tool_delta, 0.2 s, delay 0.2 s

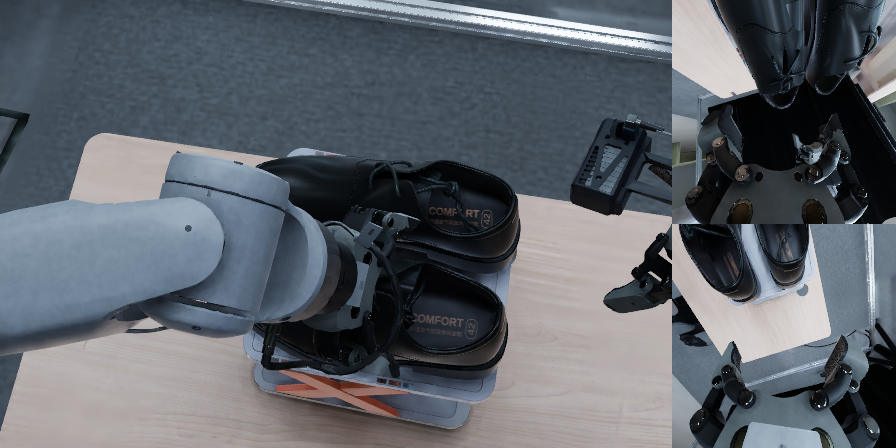R 257 713 261, -35 92 20, 48 -1 88, 120. L 49 719 217, 50 85 13, 22 -27 94, 114. Camera 1048, 0 93 36, 100 0 0

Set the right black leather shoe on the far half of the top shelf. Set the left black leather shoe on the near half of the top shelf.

R500500501500500500501 L516492482494496501506
